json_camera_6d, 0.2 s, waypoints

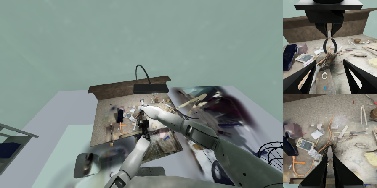R 2 183 922, -17 26 95, 98 -4 18, 14. L 13 285 894, -17 -62 76, 98 -5 18, 75. Base. Camera 955, 0 -69 -72
{"right": {"position": [0.002, 0.183, 0.922], "rotation": [-0.084, -0.966, 0.245, 0.983, -0.040, 0.182], "gripper": 0.014}, "left": {"position": [0.013, 0.285, 0.894], "rotation": [0.079, -0.781, -0.620, 0.982, -0.045, 0.182], "gripper": 0.075}, "base": [0.000, 0.000, 0.000]}

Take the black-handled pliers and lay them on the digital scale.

{"right": {"position": [0.002, 0.183, 0.922], "rotation": [-0.091, -0.965, 0.246, 0.982, -0.045, 0.184], "gripper": 0.000}, "left": {"position": [0.014, 0.279, 0.902], "rotation": [0.079, -0.781, -0.620, 0.982, -0.045, 0.182], "gripper": 0.076}, "base": [0.000, 0.000, 0.000]}
